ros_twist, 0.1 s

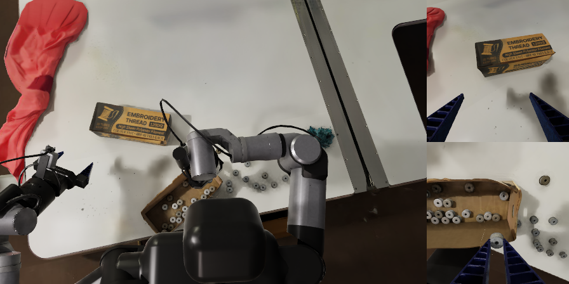R 271 -3 138, 0 -1 -100, 65 -76 0, 20. L 339 417 222, 74 -31 -60, -39 -92 -1, 103. Camera 71 -1 1221, 29 -2 -96, -5 -100 1

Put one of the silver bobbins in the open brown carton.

right_twist: {linear: {x: 0.009, y: 0.116, z: -0.085}, angular: {x: 0.04, y: 0.02, z: 0.01}}
right_gripper: {position: 0.008}
left_twist: {linear: {x: 0.000, y: 0.000, z: 0.000}, angular: {x: 0.00, y: 0.00, z: 0.00}}
left_gripper: {position: 0.103}
